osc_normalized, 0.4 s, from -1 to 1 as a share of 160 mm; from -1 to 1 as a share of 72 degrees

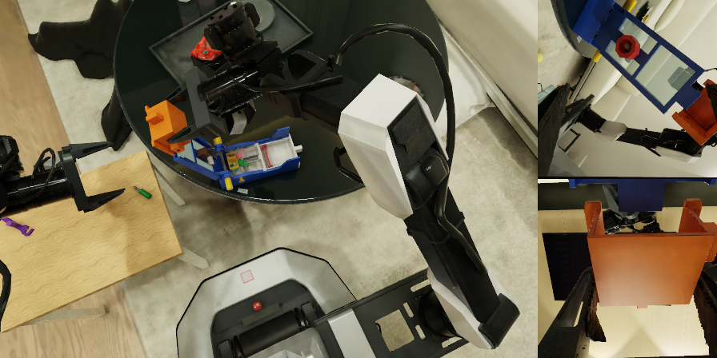R 469 12 276, 11 93 -35, -99 12 1, 60. L 485 150 157, 10 -92 -38, 55 -27 79, 100. Camera 157 -33 742, 31 -13 -94, -39 -92 0

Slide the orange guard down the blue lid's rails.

[0.002, -0.048, -0.035, 0.008, -0.006, -0.008, 0.06, 0.000, 0.000, 0.000, 0.000, 0.000, 0.000, -1.00]
